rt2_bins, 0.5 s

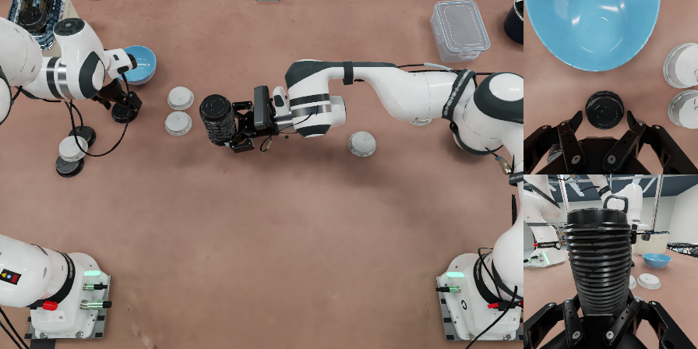R 409 151 80, -1 97 -26, 100 1 -1, 84. L 512 461 15, -2 0 -100, -24 -97 1, 89. Camera -97 15 1034, 36 1 -93, 0 -100 -1

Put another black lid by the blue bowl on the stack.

0 128 128 128 128 128 128 45 128 128 129 128 127 128 115
